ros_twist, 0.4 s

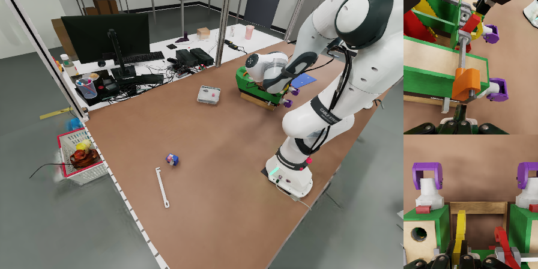R 343 10 190, 6 0 -100, -24 97 -1, 10. L 321 217 169, -15 -72 -67, -88 -21 42, 0. Camera -50 1170 752, 47 -48 -74, -66 -75 7

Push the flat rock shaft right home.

right_twist: {linear: {x: 0.030, y: 0.006, z: 0.000}, angular: {x: 0.00, y: 0.00, z: 0.00}}
right_gripper: {position: 0.000}
left_twist: {linear: {x: 0.000, y: 0.000, z: 0.000}, angular: {x: 0.00, y: 0.00, z: 0.00}}
left_gripper: {position: 0.000}
